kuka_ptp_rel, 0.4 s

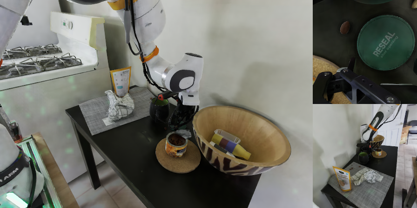R joints -15 38 4 -107 -5 146 81, 620 -120 17, 0 0 -100, 100 2 0, 89. Camera 108 -441 503, 61 60 -53, 72 -69 4

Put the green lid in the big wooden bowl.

PTP_REL {A1 0.12, A2 1.16, A3 -0.17, A4 0.47, A5 -0.02, A6 0.70, A7 -0.02}
